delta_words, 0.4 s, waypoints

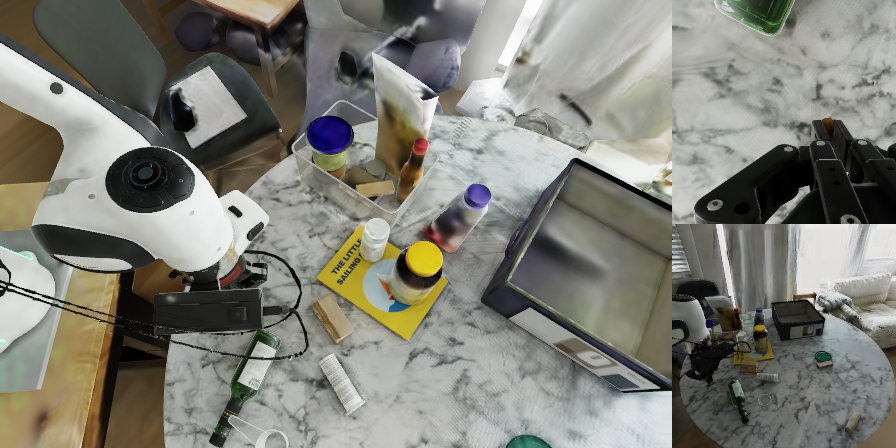R -169 611 186, -2 100 -1, -100 -2 -6, 11. Camera 661, 0 89 45, 100 0 0

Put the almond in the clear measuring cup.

R right 48 up 45 near 140 cw 11 tipright 1 close 11
